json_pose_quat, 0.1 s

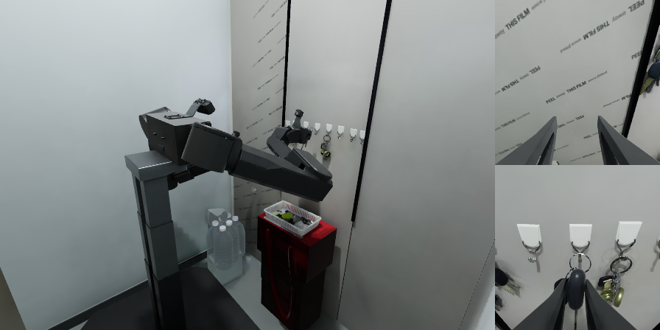R 699 -57 613, 99 7 -14, 7 -100 0, 19. L 614 269 488, 100 6 -2, 6 -100 -1, 42. Base. Camera -208 -788 878, 57 74 -34, 79 -61 0
{"right": {"position": [0.699, -0.057, 0.613], "rotation": [0.022, -0.755, -0.026, -0.654], "gripper": 0.019}, "left": {"position": [0.614, 0.269, 0.488], "rotation": [0.023, -0.714, -0.019, -0.700], "gripper": 0.042}, "base": [0.000, 0.000, 0.000]}

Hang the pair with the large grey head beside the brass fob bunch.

{"right": {"position": [0.699, -0.056, 0.608], "rotation": [0.023, -0.758, -0.025, -0.651], "gripper": 0.000}, "left": {"gripper": 0.044}}
